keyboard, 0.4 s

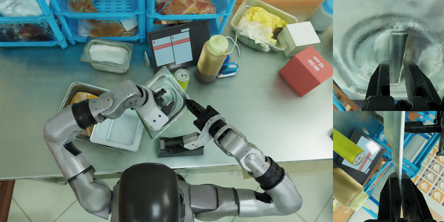R 101 617 258, -53 39 75, -59 -81 0, 2. L 22 676 281, 46 86 23, -70 51 -50, 16. Camera 862, 6 93 35, 100 -7 0

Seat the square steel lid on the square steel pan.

R> a1 r1 z52 L> k1 x16
